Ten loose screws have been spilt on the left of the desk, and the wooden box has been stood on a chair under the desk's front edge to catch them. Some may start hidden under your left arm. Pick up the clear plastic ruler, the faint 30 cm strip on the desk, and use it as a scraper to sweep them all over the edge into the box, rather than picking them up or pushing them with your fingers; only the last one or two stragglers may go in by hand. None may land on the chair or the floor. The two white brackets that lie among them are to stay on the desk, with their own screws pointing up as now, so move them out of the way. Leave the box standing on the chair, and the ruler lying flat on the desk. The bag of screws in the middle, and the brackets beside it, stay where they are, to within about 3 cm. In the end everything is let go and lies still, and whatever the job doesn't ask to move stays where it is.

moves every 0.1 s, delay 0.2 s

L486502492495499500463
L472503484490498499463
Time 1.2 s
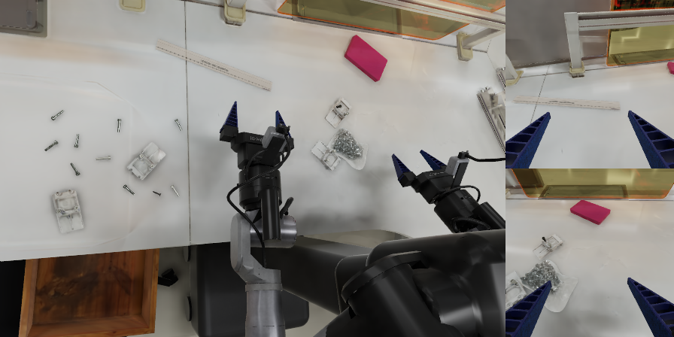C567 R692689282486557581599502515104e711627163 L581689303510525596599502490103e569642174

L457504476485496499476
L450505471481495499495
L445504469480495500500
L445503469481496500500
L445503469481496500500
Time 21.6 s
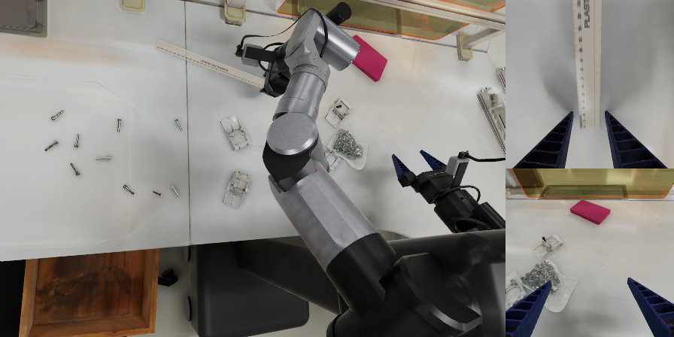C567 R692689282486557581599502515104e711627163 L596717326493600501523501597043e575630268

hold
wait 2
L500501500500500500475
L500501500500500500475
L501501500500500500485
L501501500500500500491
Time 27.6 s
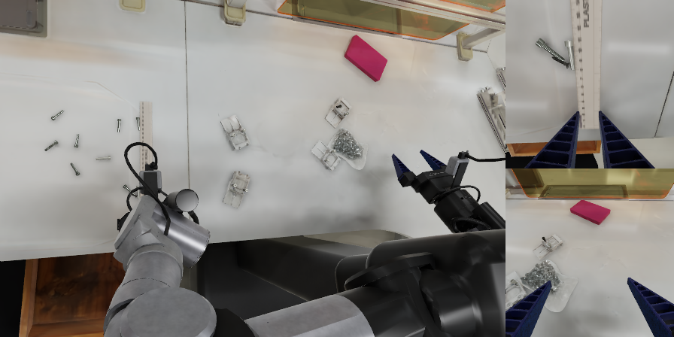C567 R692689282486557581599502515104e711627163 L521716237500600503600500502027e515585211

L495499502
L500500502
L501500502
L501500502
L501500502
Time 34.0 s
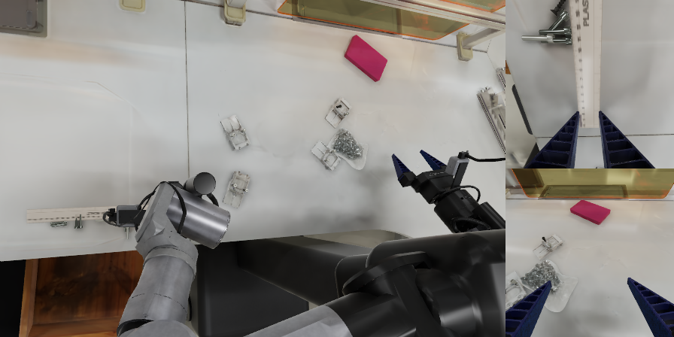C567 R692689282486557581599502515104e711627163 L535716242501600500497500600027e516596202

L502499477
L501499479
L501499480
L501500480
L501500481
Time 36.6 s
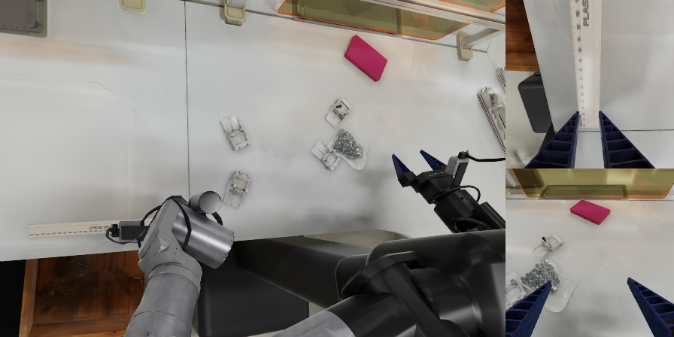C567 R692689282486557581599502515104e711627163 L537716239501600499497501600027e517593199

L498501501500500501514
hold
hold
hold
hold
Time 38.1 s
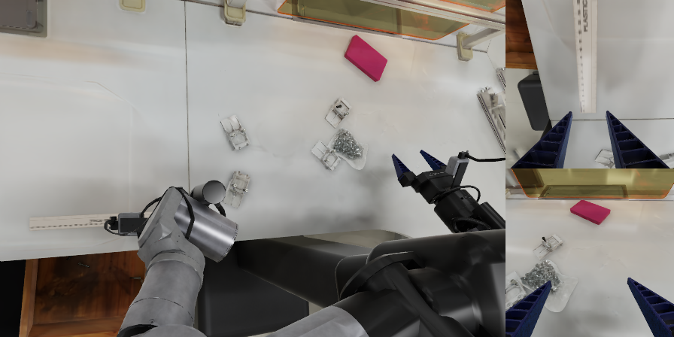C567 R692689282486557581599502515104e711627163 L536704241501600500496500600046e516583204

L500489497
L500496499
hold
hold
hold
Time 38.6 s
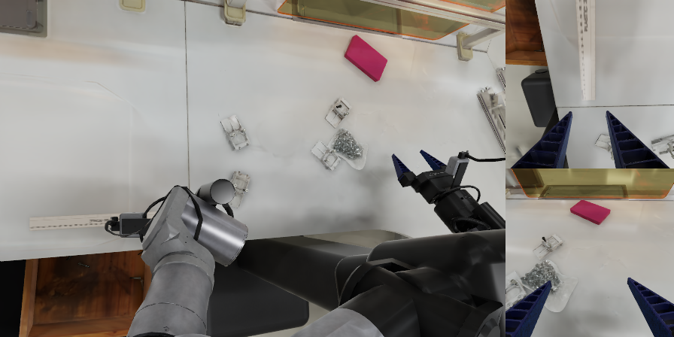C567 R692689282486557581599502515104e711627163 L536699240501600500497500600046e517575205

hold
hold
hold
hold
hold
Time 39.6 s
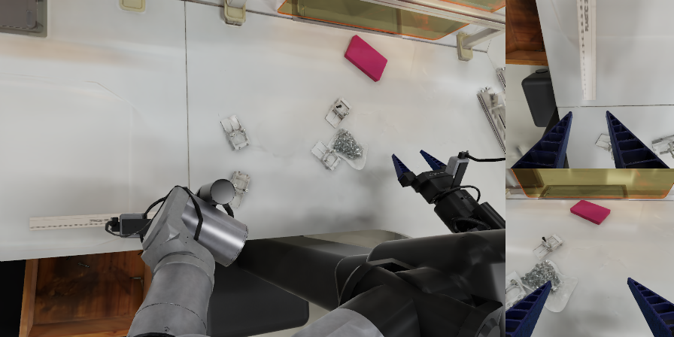C567 R692689282486557581599502515104e711627163 L536699240501600499497501600046e517575205

done
